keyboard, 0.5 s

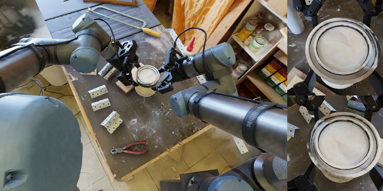R 88 637 390, -63 77 14, 21 0 98, 83. L 20 638 405, 63 77 -14, -20 -1 -98, 82. Camera 760, 6 89 44, 100 -6 0

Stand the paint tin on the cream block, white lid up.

R> a16 w21 x33 L> a16 w22 x33
